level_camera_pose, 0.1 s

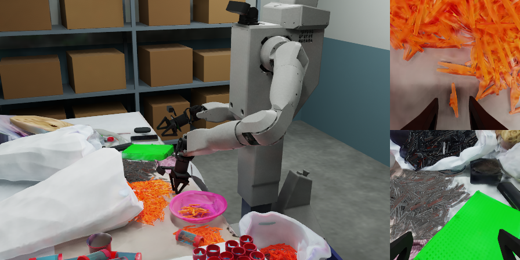R -174 741 2016, -88 37 -31, -34 -2 94, 89. L -82 868 1615, -22 97 -8, -35 0 94, 33. Camera 897, 0 34 94, 100 0 0
R457685754412537469466498594089 L480717654478597492465500594033

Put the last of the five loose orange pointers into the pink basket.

R456685755 L481718654480598492466500594034
